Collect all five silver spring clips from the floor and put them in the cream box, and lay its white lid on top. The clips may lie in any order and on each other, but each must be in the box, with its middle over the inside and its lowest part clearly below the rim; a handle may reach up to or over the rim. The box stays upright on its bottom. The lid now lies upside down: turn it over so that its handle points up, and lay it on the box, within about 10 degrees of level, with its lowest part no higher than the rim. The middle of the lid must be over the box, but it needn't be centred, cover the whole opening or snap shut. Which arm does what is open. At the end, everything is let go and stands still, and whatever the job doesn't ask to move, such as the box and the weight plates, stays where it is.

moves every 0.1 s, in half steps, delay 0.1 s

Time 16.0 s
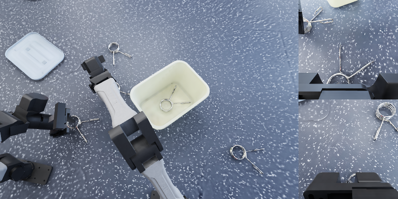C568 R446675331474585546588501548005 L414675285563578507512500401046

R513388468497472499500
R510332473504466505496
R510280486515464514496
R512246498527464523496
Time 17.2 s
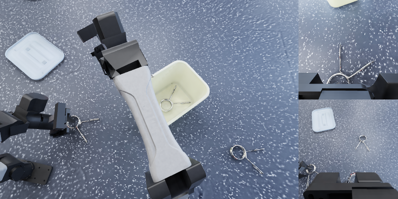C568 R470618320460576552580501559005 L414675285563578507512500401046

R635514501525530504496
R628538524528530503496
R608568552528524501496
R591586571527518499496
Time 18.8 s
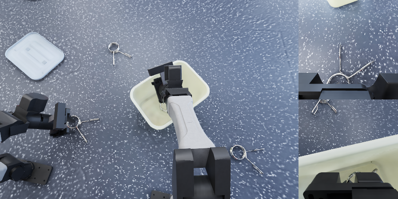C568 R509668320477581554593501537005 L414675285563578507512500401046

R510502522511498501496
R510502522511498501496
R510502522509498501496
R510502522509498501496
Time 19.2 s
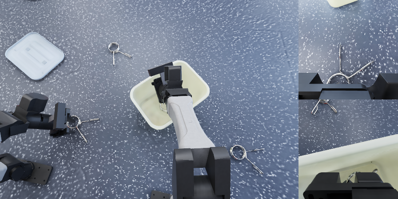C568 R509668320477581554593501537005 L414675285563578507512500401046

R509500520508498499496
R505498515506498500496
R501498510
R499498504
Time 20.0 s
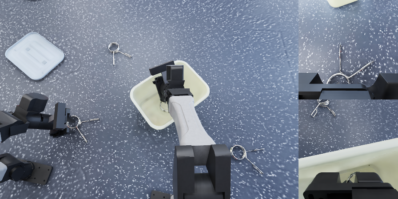C568 R511668323476579557592500538005 L414675285563578507512500401046

R502494461481500500540 L501500496500500500460
R502452451477502499534 L501500496500500500468
R503408446475502500513 L501500496500500500490
R514344466489512499500 L508472493493490498495
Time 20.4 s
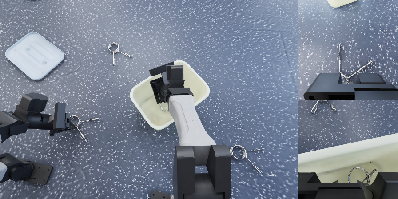C568 R511667320476582552592502538047 L414675285563578507512500401005

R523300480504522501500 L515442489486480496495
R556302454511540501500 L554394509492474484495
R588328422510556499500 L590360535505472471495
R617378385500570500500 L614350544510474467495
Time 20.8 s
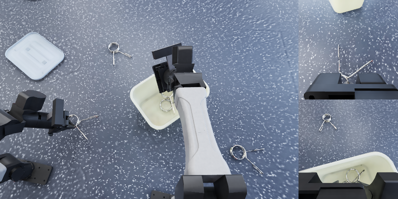C568 R514641322479577560595501532046 L418666286564576510519497402003

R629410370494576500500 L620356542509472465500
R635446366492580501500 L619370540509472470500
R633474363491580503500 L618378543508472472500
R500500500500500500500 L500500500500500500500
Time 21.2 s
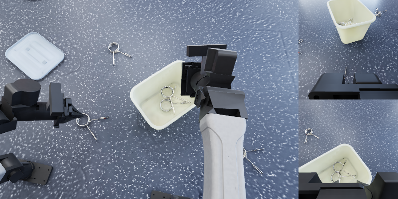C568 R535624309501572569600500498046 L436643290574564520526500404000

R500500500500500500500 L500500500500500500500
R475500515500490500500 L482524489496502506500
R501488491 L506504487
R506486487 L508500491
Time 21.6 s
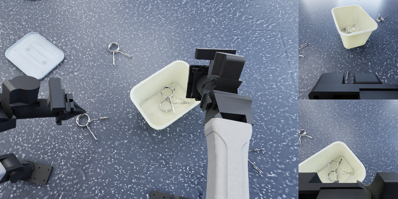C568 R538625308503573568600500495046 L438640292575562523529501404000

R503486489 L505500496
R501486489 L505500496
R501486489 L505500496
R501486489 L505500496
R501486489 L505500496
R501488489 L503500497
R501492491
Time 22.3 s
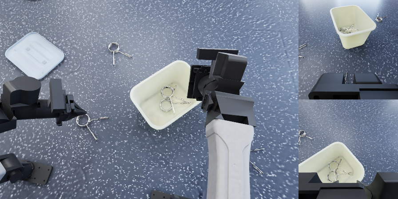C568 R538624308504572569600500494046 L438640291575562522528501404000

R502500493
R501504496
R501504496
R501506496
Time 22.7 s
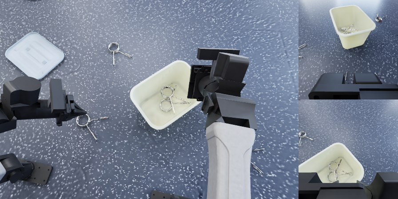C568 R538623307504572570600500494046 L439640291575562522528500404000

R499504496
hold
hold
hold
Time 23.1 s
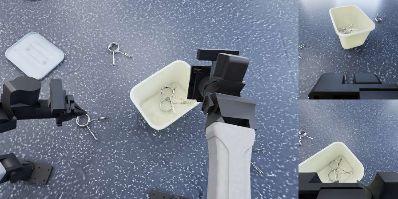C568 R538624307504572569600500494046 L439640291575562521527500404000

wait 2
R527504478498516501500 L491516509503508501540
R551510456496532501500 L482532516507516502540
R588522422494550502500 L467556526506516506537
R609536398494562502500 L453576530505514509516
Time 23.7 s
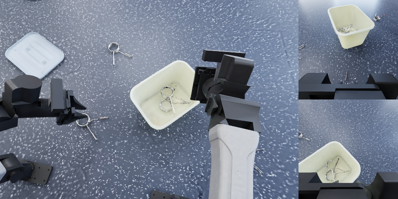C568 R543624304509573568599500486046 L438641293576562519524501403037

R617556391492568503500 L449590530503514509500
R617570395493570504500 L449592530505512509500
R611584404493568504500 L453584535509510508500
R613590409495568504500 L456580540511508507500
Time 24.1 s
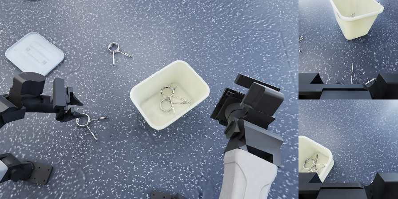C568 R561632285530577556588500452046 L430653298573567516521501402045

R622578423504566499500 L467582532508506506500
R632566435512564492500 L473586522504504505500
R608592457511548494500 L484580503501504504500
R580626475504532499500 L489568497501502502500
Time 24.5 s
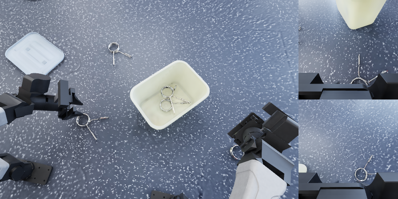C568 R579645269545580539565500424046 L424666302570570515520501402045

R540642493497516505500 L492550494501502502500
R519632500494508508500 L491540492501500502500
R513592506499504503500 L492528494
R516566509504502499500 L492522494
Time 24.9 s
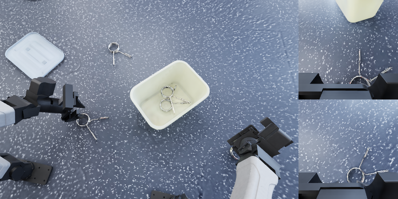C568 R583666264543585530558499418046 L424672301569571513519499402045

R511554507504502499500 L492518494
R504552501501502502500 L492518494
R501542502 L491518492
R501530502 L491518492
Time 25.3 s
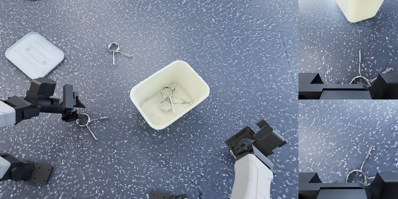C568 R584672264543586529557499418046 L424673302569571513519500402045

R501522504 L491516492
R503520503 L495508497
R501520502 L497502503
R501522502 L497500505
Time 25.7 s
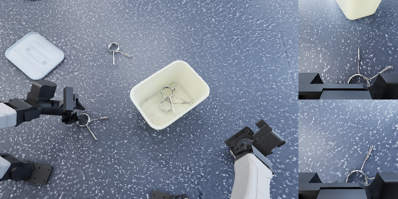C568 R584673264543586529557499418046 L423675300569571513519499402045

R498520501
R499512503
R501504504
R501498504
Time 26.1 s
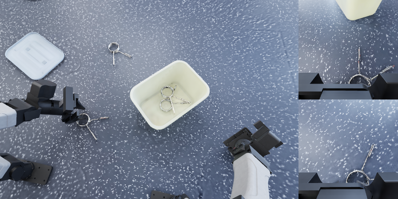C568 R584676264543586529557499418046 L423674301569571513519500402045

hold
hold
hold
L497502499499500503460
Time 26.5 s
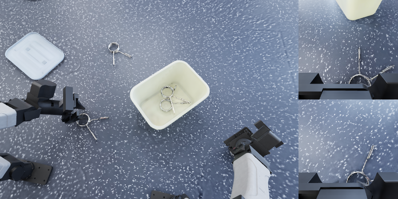C568 R584676264543585529556500417046 L423674301569571513519500402045

L497502497499502503460
L497502497499502503468
L497502499498500501490
L500474494490486501494
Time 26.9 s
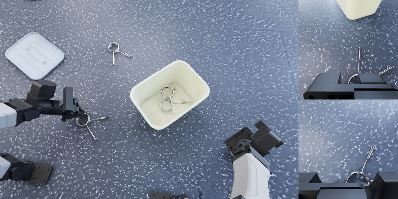C568 R584676264543585529556500417046 L423675301569571513518501402006

L499446492481472500494
L526392515489458491494
L556342540502450480494
L584312556516448472494
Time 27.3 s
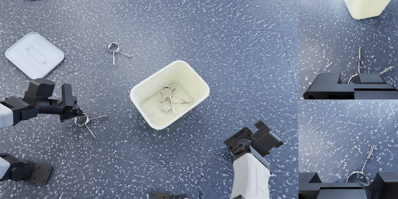C568 R584676264543585529556500417046 L423670301565574517530495405006

L591308556519446468494
L589326544514446472494
L588338536511448477494
L602354527507454483494
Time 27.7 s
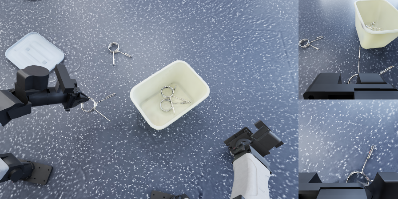C568 R584676264543585529556500417046 L437645309567563539549501413006

L615372523501458489494
L628410516493462498494
L629438507489464506494
L632460504488466508494
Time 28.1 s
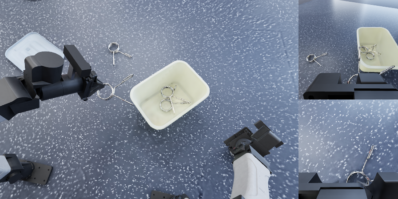C568 R584676264543585529556500417046 L459626313564558551561503421006

L634470504487468506494
L637492513490468501494
L639508519492468496494
L628546524493464492494
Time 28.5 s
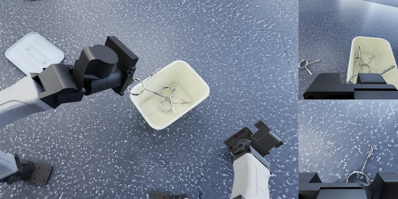C568 R584676264543585529556500417046 L485623316555562556570503428006

L621574527494462489494
L590608512491460492494
L571626499492460494494
L545616483491466497494
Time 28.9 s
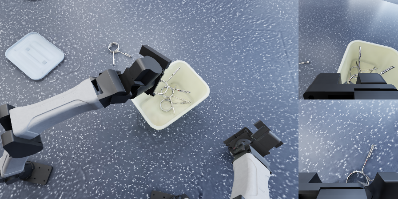C568 R584676264543586529556500417046 L504641320545564562580501440006

L537592477492474496494
L532552481495480491494
L528524489496486489494
L526506496498488488494
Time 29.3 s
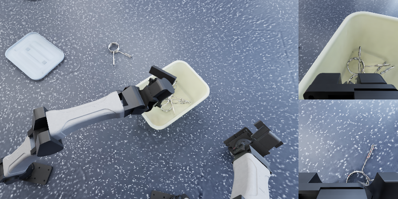C568 R584676264543586529556500417046 L506662317534570563586505449006

L524500496499492490494
L521500495499494492494
L515498493498496494494
L514498491498496494494
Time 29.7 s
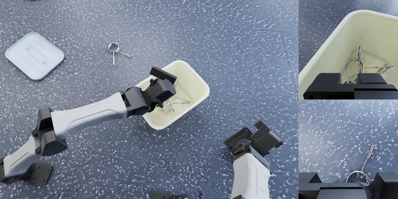C568 R584676264543586529556500417046 L508664317533570564587503451006

L514492491498498494494
L514488491499498492494
L514488491499498492494
L514490491500498494494
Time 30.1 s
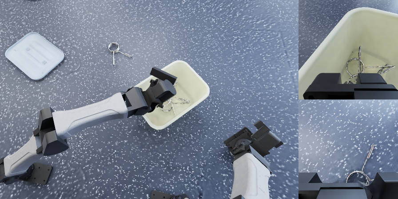C568 R584676264543586529556500417046 L508665317533570563588502452006

L512490492
L509490495
L503494497
hold
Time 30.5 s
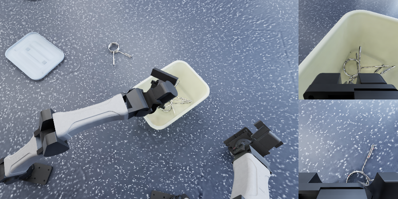C568 R584676264543586529556500417046 L510664316534569563588500452006

L497498505
L497498505
L499498503
L499498503
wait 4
R504500505501500497460 L497486505504500501539
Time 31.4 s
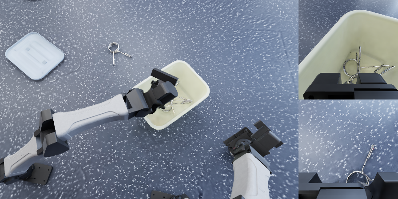C568 R584676264543586529556500417046 L510664316534569564588500453006

R506500511501500497460 L497474509508498499539
R506500511501498497469 L492426509518500496533
R504500511502498499490 L490380508525502494512
R481480500496494506500 L494324506534508487500
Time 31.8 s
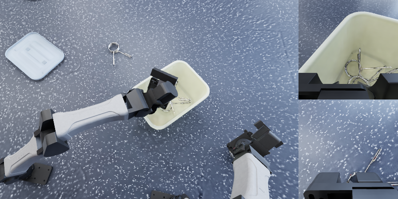C568 R584676264543586529556500417005 L509663317532568566589503454046

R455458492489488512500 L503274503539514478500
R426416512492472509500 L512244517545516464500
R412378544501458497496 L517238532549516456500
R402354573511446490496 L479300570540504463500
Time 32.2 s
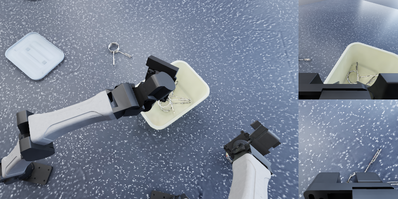C568 R577671262537589527560499420005 L509635319541552575587502451045

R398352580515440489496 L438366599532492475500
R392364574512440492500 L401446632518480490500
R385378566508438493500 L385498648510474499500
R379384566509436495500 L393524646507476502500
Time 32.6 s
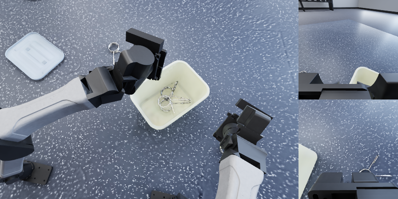C568 R561649276533583545581500441000 L501617334542536583590497456045

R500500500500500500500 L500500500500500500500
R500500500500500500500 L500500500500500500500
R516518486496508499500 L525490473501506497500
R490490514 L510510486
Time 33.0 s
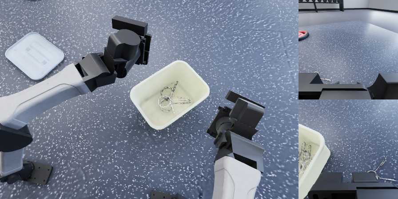C568 R555644278528583549587501450000 L492619346534535587593498464045

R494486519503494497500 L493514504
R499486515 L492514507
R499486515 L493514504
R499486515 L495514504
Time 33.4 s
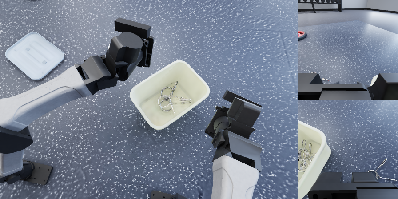C568 R554644278527583549587500451000 L493619344535535587593498464045

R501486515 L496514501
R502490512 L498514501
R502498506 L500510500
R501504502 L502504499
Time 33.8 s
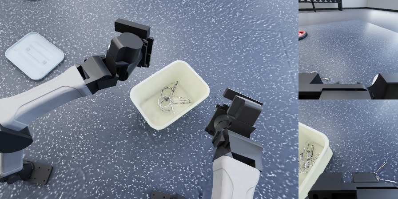C568 R554642280527582551588500452000 L493620345534536587593499464045

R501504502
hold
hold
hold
